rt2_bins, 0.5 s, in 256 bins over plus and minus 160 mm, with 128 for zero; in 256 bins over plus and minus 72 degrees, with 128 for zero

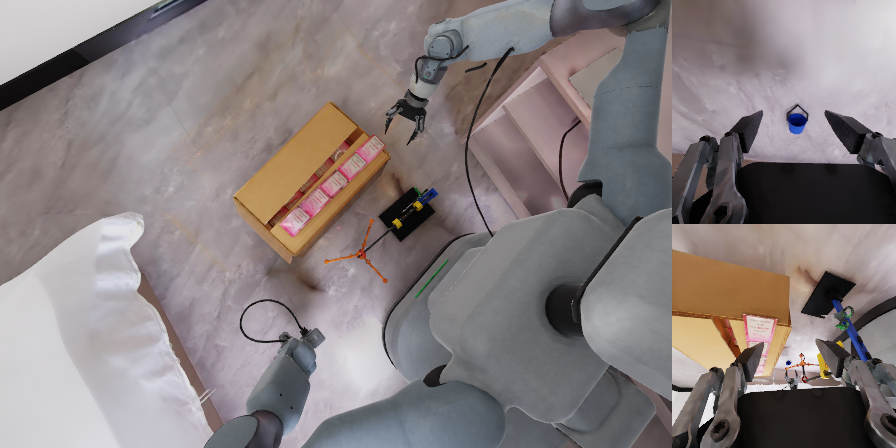R 413 -252 285, -14 55 -82, -97 -24 0, 75. L 218 470 121, 2 20 -98, -99 13 0, 83. Camera 289 177 1285, 9 -10 -99, -75 -66 0

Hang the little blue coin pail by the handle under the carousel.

0 128 128 128 128 128 128 63 125 159 109 139 127 127 44
